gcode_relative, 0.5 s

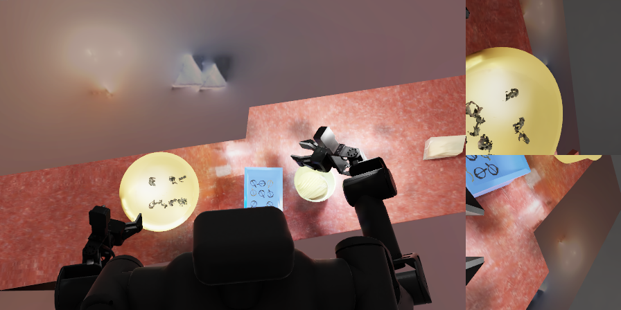R 408 -215 115, 42 63 -65, 81 -58 -4, 46. L 248 333 116, 77 -21 -60, -25 -97 1, 107. Camera 8 9 1280, 32 -1 -95, -4 -100 -1

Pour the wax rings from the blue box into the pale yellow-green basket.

T1 G91 G1 X-28.4 Y76.1 Z0.4 A-0.9 B2.6 C26.2 S44.9
